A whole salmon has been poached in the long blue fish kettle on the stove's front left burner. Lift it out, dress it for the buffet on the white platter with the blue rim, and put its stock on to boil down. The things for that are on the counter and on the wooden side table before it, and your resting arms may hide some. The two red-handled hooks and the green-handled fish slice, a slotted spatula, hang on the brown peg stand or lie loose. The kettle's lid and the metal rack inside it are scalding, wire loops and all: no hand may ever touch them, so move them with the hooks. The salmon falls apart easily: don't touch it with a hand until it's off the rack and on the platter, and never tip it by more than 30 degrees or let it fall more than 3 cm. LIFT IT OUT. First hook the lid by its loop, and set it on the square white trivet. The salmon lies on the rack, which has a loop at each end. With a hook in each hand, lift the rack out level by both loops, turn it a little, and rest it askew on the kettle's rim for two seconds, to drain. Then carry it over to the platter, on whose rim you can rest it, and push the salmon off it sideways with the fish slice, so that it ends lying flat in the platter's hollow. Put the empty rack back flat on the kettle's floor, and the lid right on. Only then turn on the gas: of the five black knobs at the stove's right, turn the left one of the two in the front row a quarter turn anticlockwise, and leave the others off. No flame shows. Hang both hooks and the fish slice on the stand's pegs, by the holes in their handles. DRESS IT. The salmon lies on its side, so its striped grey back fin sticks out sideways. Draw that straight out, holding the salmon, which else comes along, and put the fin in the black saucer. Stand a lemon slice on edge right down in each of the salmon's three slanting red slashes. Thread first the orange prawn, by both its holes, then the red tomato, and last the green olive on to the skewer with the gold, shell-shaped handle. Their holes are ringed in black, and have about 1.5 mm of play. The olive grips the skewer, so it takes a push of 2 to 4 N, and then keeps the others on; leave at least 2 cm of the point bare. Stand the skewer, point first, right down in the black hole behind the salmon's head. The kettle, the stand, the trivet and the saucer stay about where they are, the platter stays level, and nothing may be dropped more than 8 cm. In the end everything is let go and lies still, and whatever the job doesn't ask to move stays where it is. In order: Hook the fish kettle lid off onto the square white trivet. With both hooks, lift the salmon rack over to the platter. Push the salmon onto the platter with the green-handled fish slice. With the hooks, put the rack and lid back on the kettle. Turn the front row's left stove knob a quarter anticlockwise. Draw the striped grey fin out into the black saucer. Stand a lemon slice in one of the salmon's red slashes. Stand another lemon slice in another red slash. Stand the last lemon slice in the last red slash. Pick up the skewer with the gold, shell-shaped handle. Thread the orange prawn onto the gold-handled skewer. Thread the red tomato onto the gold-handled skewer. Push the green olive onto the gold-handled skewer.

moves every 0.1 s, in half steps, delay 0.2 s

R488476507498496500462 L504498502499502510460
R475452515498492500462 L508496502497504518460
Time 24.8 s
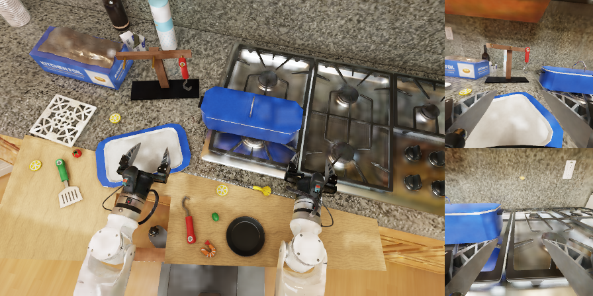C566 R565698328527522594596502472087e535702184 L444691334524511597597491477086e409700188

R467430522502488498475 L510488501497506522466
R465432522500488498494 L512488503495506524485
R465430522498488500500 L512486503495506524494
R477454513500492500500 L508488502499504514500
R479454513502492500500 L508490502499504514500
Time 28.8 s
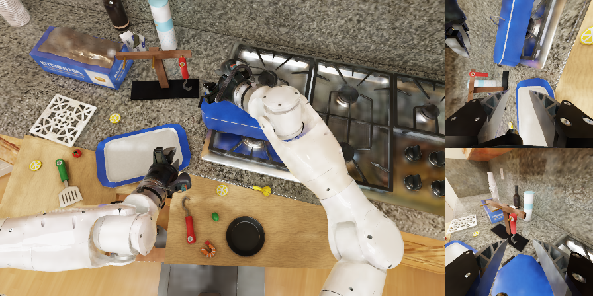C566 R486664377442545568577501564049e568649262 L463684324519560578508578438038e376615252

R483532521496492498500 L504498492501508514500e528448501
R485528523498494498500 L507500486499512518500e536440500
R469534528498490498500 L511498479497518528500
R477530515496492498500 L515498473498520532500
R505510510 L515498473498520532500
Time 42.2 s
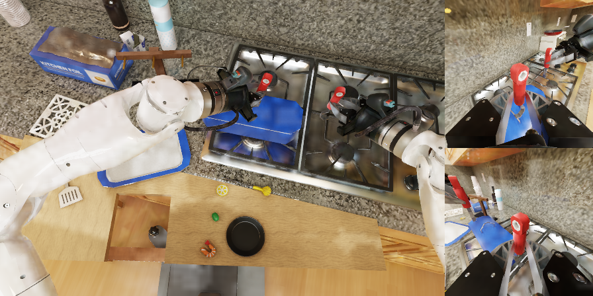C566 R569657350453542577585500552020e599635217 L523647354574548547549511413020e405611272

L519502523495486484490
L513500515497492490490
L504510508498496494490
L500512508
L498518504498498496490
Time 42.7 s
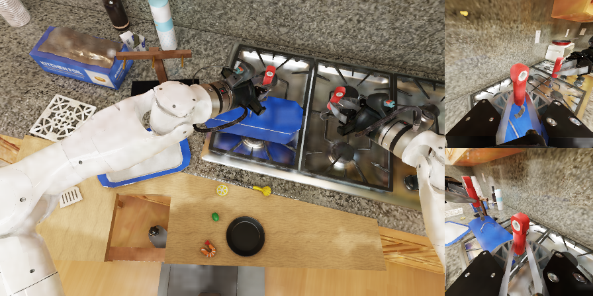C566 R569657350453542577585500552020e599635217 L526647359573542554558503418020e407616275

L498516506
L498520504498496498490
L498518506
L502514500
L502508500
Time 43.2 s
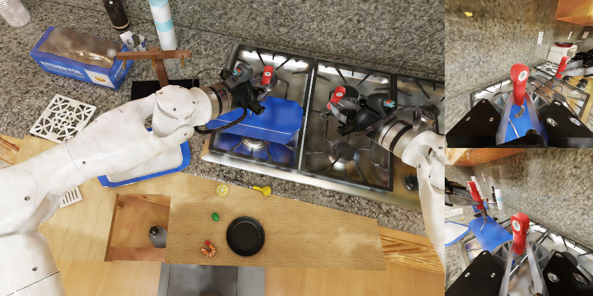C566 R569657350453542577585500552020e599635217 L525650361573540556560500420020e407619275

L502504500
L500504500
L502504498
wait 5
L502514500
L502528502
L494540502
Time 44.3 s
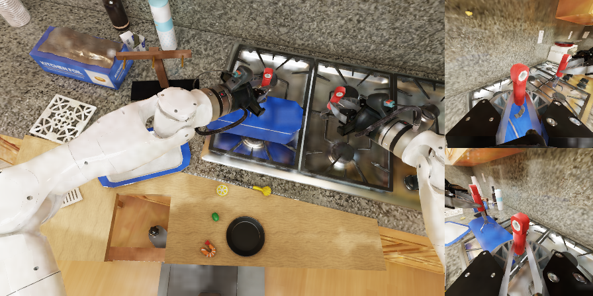C566 R569657350453542577585500552020e599635217 L526652361573540555560500420020e407620275

L486540505
L472522507
L464504510
L474482509
L488470505
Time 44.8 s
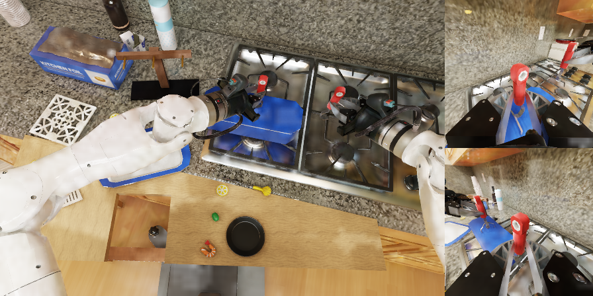C566 R569657350453542577585500552020e599635217 L523659362573540555560500420020e405623276

L498460500e496498498
L496458502e496498498
L494458504500498498490
L492450504
L466454498502494496490
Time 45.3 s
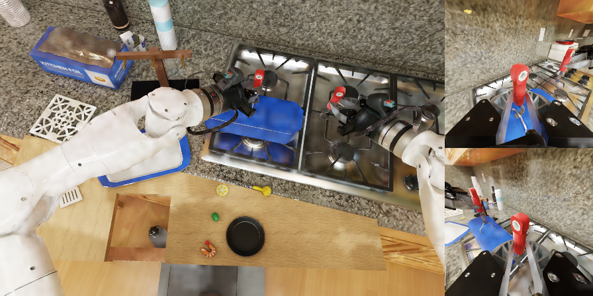C566 R569657350453542577585500552020e599635217 L521654362573541555560500420020e403622274

L439466489502492498490
L433478483502492500490
L441476479502494498490
L437478479502494498490e446514467
L437476481502494498490e448516467
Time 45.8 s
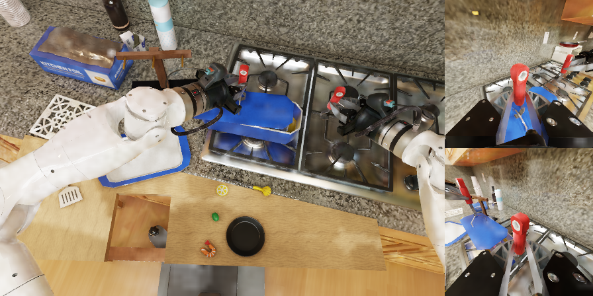C566 R569657350453542577585500552020e599635217 L509648360570541559564500424020e394620269

L439478481502494498490
L435478479502494500490
L435476481502492500490
L437474483502492498490
L437478483502494498490
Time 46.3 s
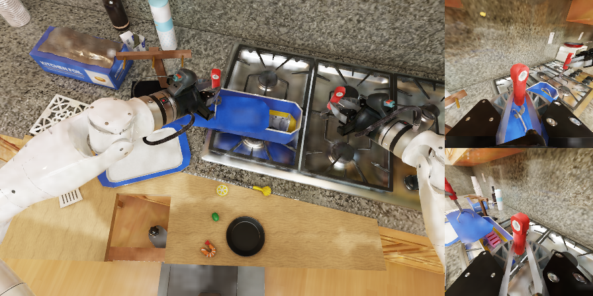C566 R569657350453542577585500552020e599635217 L491646356566541563569500428020e381623260

L435478485502494498490
L435478485502492498490
L433478487502492500490e468520458
L433478489502492500490e472522459
L433480491502492498490
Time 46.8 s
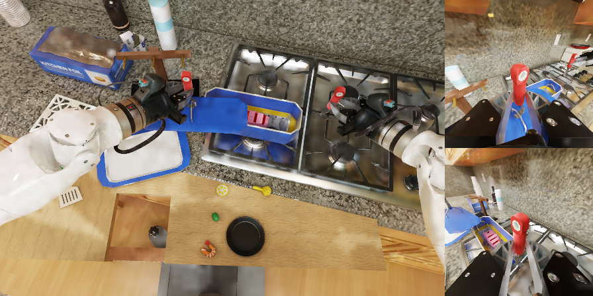C566 R569657350453542577585500552020e599635217 L474643352562541567574499433020e372624249

L431484492502492498490
L434484493502492500490
L432482496502492500490
L430482496504492500490
L430484498504490500490
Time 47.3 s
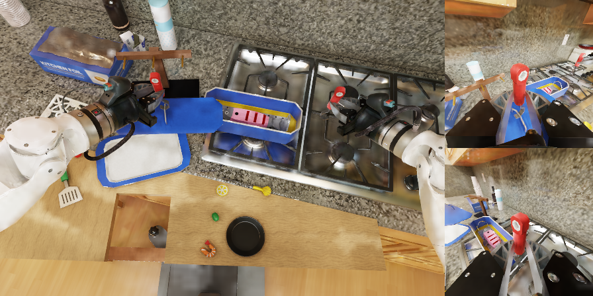C566 R569657350453542577585500552020e599635217 L457642350557541571579499438020e365628238

L432484500502490498490
L430486502502490498490
L428488504502490500490
L428490506502490500490
L426490506502490498490
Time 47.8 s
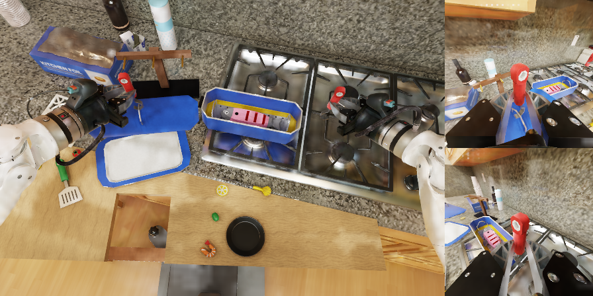C566 R569657350453542577585500552020e599635217 L439641349551541576583499445020e362631229

L426492508502490498490
L426496510502490500490
L427500512502490500490
L427502512502490498490
L429506512502490498490
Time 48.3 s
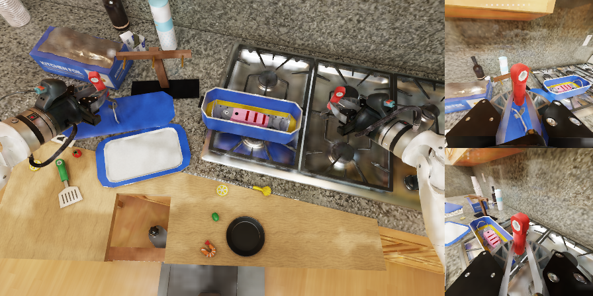C566 R569657350453542577585500552020e599635217 L421642351544541580587500451020e360633222

L427508514502490500490
L429508516502490500490
L431512518502492498490
L431516518502492498490
L429518518500490498490
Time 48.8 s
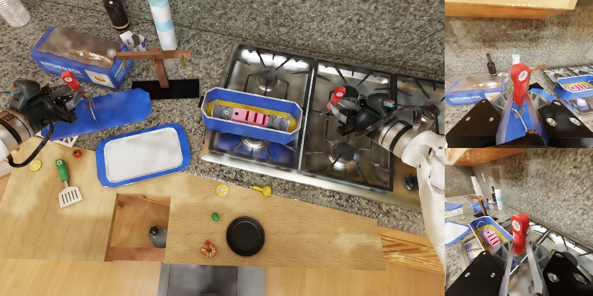C566 R569657350453542577585500552020e599635217 L406645354539541583591500458020e359634218

L431518518500490500490
L433522520502492500490
L435522521502492498490
L435526521500492498490
L437526523502492500490
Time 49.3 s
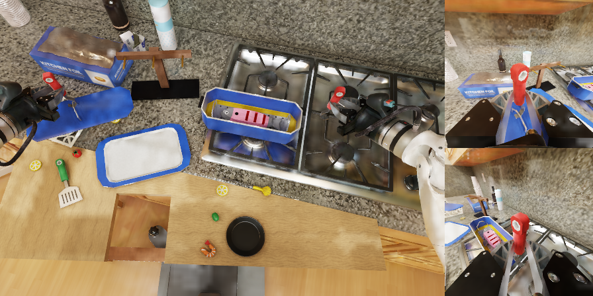C566 R569657350453542577585500552020e599635217 L388652358533540585593500464020e359635217

L437526521502492500490
L437526521502492500490
L435526523502492500490
L437526521500494500490
L445524517500494498490
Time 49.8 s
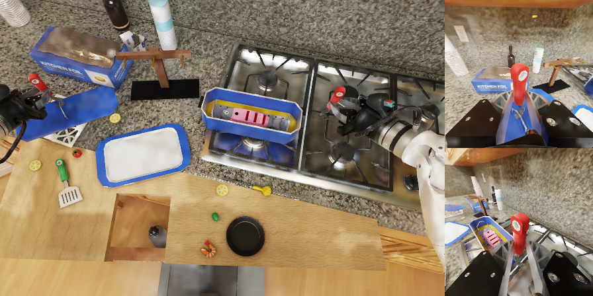C566 R569657350453542577585500552020e599635217 L373660364527540587595500470020e360635220

L453518514502494498490
L465514512
L473508511502496500490
L476504509
L480502507e502512508
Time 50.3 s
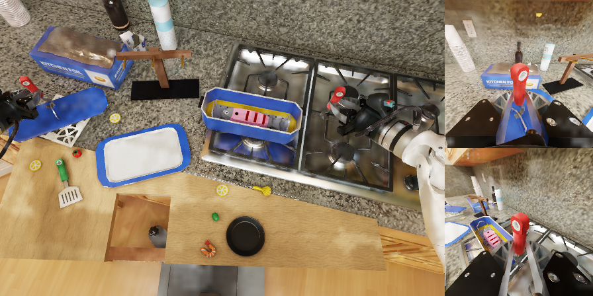C566 R569657350453542577585500552020e599635217 L362667367524541588596500474020e360635224

L486498507e500512506
L492500504
L496502502
L498504502
L498504502
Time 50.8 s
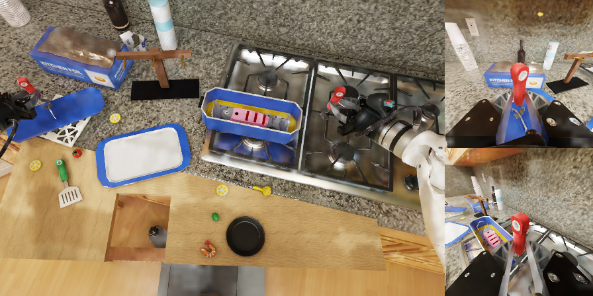C566 R569657350453542577585500552020e599635217 L359670368523541588597500475020e361636226

L498502502
L496496502
L498492502
L498490502
L498490502
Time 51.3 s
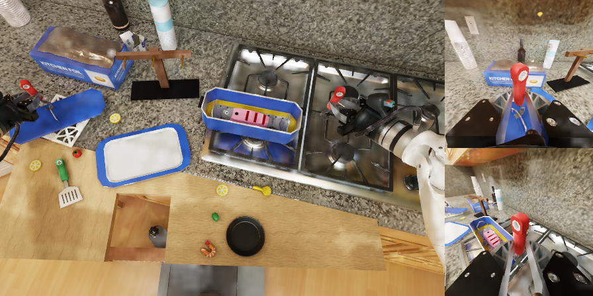C566 R569657350453542577585500552020e599635217 L358672368523541588597500475020e361637226

L498492502
L500492502
L500494502
L500496502
hold
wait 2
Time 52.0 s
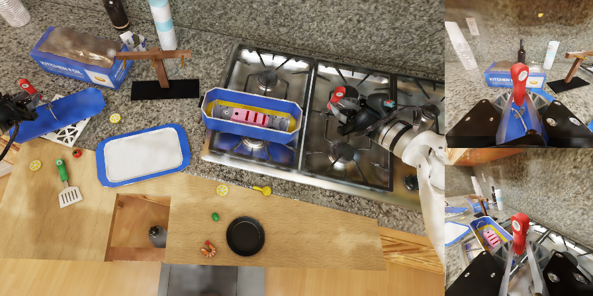C566 R569657350453542577585500552020e599635217 L358671369523540589597500475020e361637226

L500506500
L500516500
L500532498498498500490
L498542498
L502540498
L502542498
L510534503
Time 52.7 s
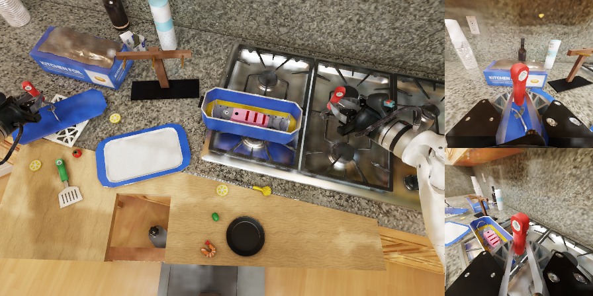C566 R569657350453542577585500552020e599635217 L358675369523539589597500475020e361637227

L520528507
L530510508
L532490508
L546466506498504500490
L554452501500508500490
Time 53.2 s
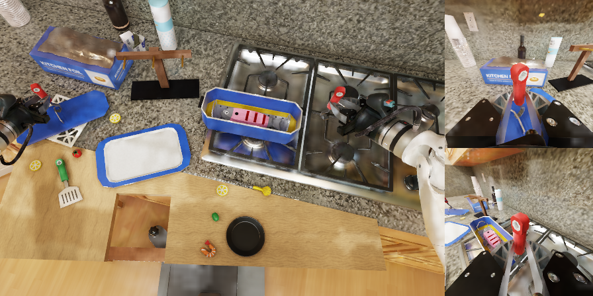C566 R569657350453542577585500552020e599635217 L362679371522540589597500476020e361638228

L546456498500508500490
L546464498500506500490
L556468497500508500490
L568464496500510500490
L542478498500506500490
